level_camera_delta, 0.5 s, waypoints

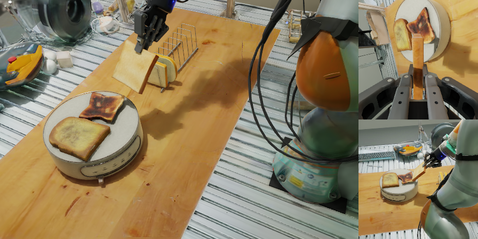R -122 485 705, -44 74 -51, 47 67 58, 16. Camera 744, -3 74 67, 100 4 0

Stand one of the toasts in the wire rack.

R497490507504500499499
